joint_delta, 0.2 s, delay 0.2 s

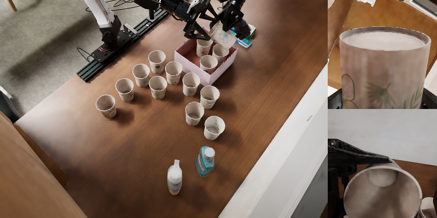R joints 30 73 43 14 14 4, 382 -81 264, 93 24 -29, 25 -97 1, 92. L joints -23 111 62 46 53 -115, 406 -68 249, 24 -97 -2, 46 10 89, 67. Camera 665 -661 871, -30 35 -89, 76 65 0

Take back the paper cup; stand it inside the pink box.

R501500501498507499501 L500500500500500500494
